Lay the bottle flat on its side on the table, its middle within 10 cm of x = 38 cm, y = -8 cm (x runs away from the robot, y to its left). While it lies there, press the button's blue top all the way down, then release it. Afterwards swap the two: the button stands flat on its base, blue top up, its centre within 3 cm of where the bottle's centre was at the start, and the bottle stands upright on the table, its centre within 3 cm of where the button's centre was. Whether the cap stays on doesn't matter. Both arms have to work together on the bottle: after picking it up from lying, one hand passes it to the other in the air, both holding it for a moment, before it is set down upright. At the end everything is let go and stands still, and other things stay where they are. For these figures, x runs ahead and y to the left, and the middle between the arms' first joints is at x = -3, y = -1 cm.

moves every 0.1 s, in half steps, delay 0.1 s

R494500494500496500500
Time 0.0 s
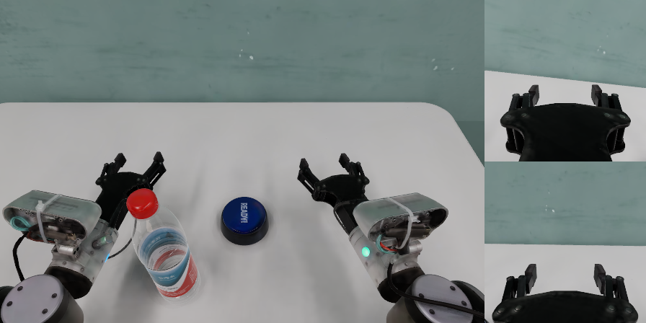C547 R530601346476508597403489477067e572589206 L453599348516506599402516515067e435582204

R485500487500492500500
R470500470503484499500
R457502457503478499500
R449504448503474499500
R445502447503472499500
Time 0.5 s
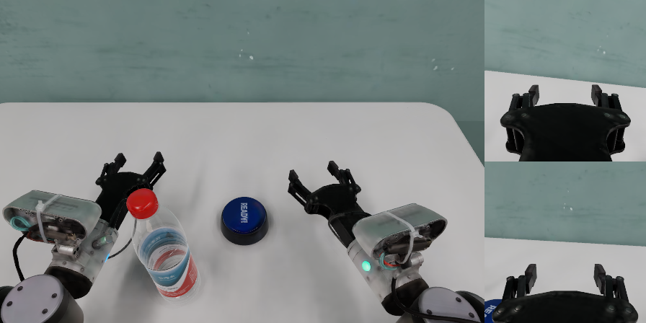C547 R523602340464507593407490465067e575588204 L453599348516506599402516515067e435582204

R455502457501478498500
R457500455503478499500
R449500448503474499500
R455502455501476498500
R455500457503476499500
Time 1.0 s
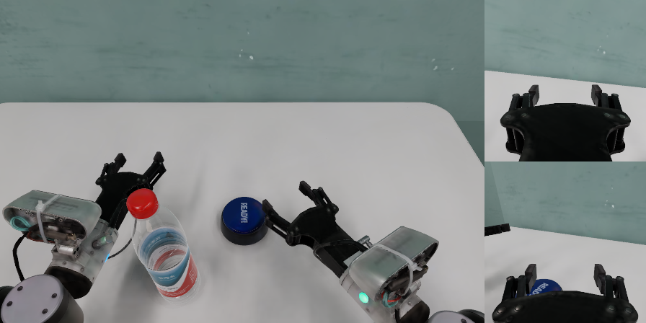C547 R511602328444506583417492445067e581587201 L453599348516506599402516515067e435582204

R450500451503474499500
R455502455503476499500
R455500455503476499500
R450500451503474499500
R455500457503478499500
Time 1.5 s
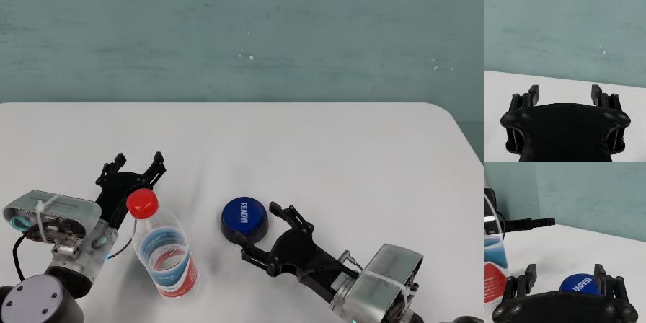C547 R500602316428505569431495428067e585586202 L453599348516506599402516515067e435582204

R455500457503478499500
R455500457503476499500
R460502460503478499500
R476502478501486498500
R479502481501490498500
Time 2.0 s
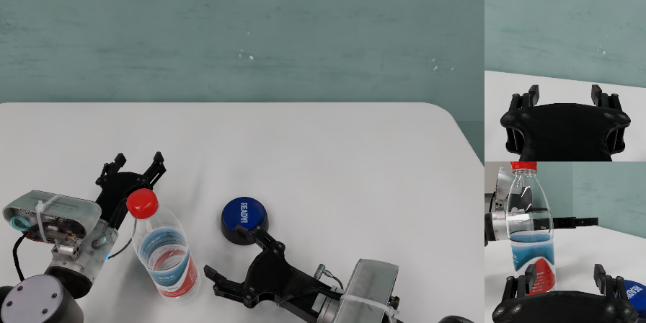C547 R489602306416504554446497416067e587585204 L453599348516506599402516515067e435582204

R479502479503490499500
R479502479502490501500
R486502485500490500500
R487502488500492500500
R490502491
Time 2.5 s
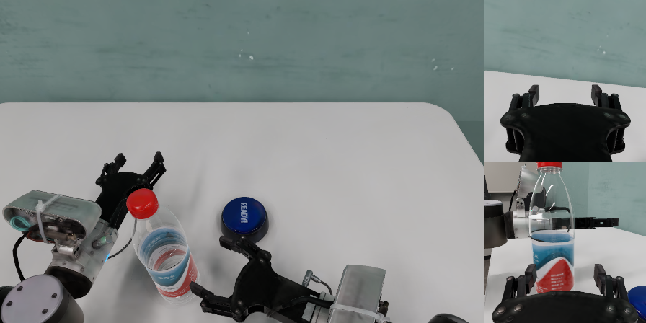C547 R485602301412504547453498412067e587585205 L453599348516506599402516515067e435582204

R490502491501496498500
R489500488501494498500
R487498488500494500500
R492498491
R495500496
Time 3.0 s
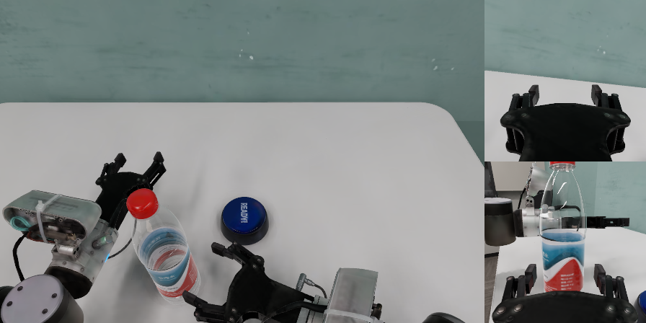C547 R482603299410505543457498410067e587585206 L453599348516506599402516515067e435582204

hold
hold
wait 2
R486500506
R472502514
R465502518
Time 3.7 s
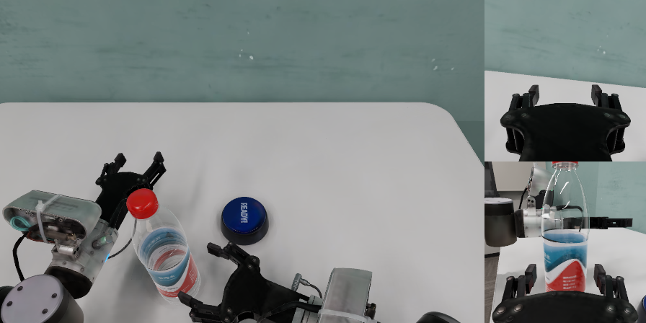C547 R480603299410505543457498410067e586586207 L453599348516506599402516515067e435582204

R467502517
R471502512
R478502510
R482502509
R490500505
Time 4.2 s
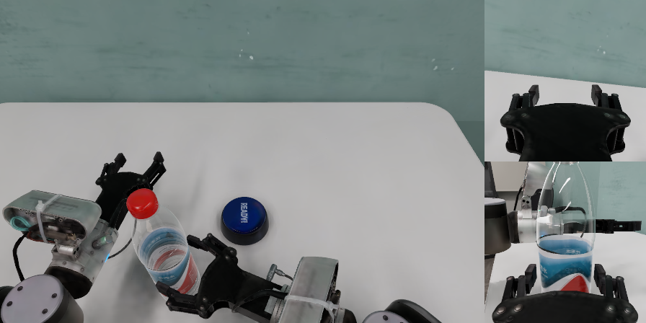C547 R473603302410505543457498410067e580588211 L453599348516506599402516515067e435582204

R490500505
R490502505
R487502507
R487502507
R490500505
